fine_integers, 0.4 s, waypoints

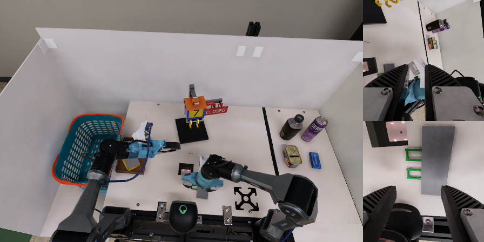R 143 -23 56, 2 14 -99, -6 -99 -14, 68. L 224 81 249, 34 -83 -44, -18 -51 84, 22. Camera -142 44 952, 57 2 -82, 6 -100 1
14263,-2275,5573,-29958,959,-230,6826,22437,8133,24905,20554,218,4759,2220

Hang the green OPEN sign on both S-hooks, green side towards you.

12346,-4168,5273,-31358,1633,146,6938,22430,8133,24898,20553,212,4758,2120
